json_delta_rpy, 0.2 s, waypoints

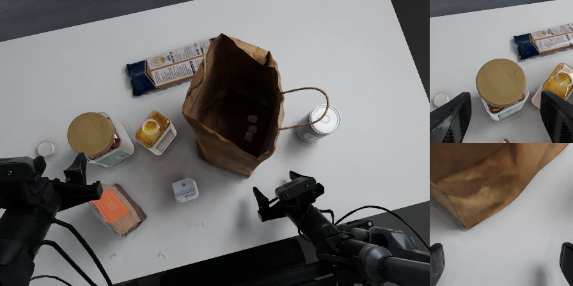R 187 -146 45, 65 20 -73, 14 -98 -13, 96. L 314 238 296, 69 -13 -71, -19 -98 0, 60. Camera 204 15 791, 16 -6 -99, -25 -97 2

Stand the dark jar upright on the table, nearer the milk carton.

{"right": {"position": {"x": 16.6, "y": -46.3, "z": -1.6}, "rotation": {"roll": -3.8, "pitch": -6.4, "yaw": -10.4}}}
